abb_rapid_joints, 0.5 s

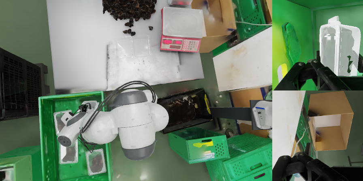R joints 3 -63 9 -161 4 126 7, 346 -446 395, 46 0 -89, 1 100 1, 88. L joints 68 -3 30 -158 -36 140 36, 15 852 79, 40 -10 -91, -92 -5 -40, 59. Camera 37 617 1165, 10 -9 -99, -1 -100 9
T_ROB_R: MoveAbsJ [2.7,-63.2,9.0,-160.7,4.0,125.5,6.6], vmax, fine, tool0;
T_ROB_R: g_MoveTo 87.6;
T_ROB_L: MoveAbsJ [68.0,-2.9,30.0,-157.8,-35.7,140.4,35.8], vmax, fine, tool0;
T_ROB_L: g_MoveTo 58.7;

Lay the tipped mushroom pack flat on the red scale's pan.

T_ROB_L: MoveAbsJ [75.8,-28.4,24.0,-150.3,-17.0,117.5,9.4], vmax, fine, tool0;
T_ROB_L: g_MoveTo 20.6;
